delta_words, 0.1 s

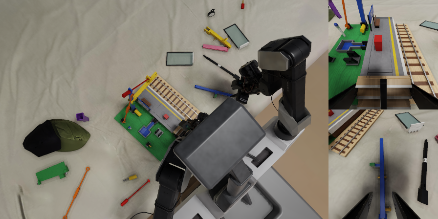R 312 1002 291, -32 94 10, 28 0 96, 33. L 78 1021 132, -37 86 35, 68 -1 74, 80. Camera 1060, 0 98 21, 100 0 0

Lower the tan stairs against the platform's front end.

R right 0 tipaway 0 L right 1 down 6 away 3 tipaway 0 close 42
